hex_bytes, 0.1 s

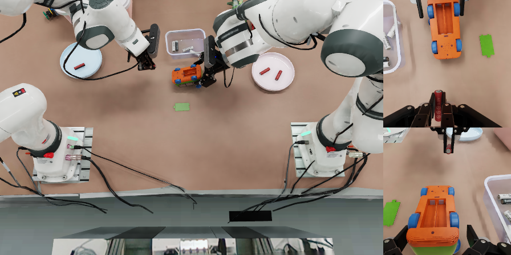R 3 974 523, -71 70 -2, -1 2 100, 89. L -174 930 539, 27 96 -4, -7 -2 -100, 13. Camera 1030, -1 96 28, 100 1 0

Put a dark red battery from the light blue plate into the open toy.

7FF7F77ED8008008000008E38438268038257E6FFF
